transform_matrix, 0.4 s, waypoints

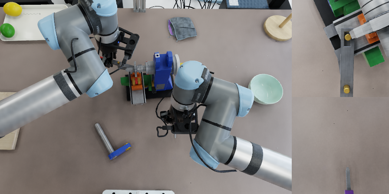R 360 -140 55, -21 2 -98, 0 100 2, 13. L 599 108 127, 4 7 -100, -94 33 -2, 36. Camera 211 -16 774, 34 -2 -94, 0 -100 1
right matrix: -0.977 -0.004 -0.211 0.360 -0.008 1.000 0.019 -0.140 0.211 0.021 -0.977 0.055; gripper: 0.013
left matrix: -0.329 -0.944 0.039 0.599 -0.942 0.330 0.065 0.108 -0.074 -0.015 -0.997 0.127; gripper: 0.036

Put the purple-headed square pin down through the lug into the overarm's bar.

right matrix: -0.937 -0.334 0.102 0.441 -0.298 0.917 0.267 -0.104 -0.183 0.219 -0.958 0.128; gripper: 0.000
left matrix: -0.329 -0.943 0.038 0.599 -0.942 0.331 0.063 0.108 -0.072 -0.015 -0.997 0.127
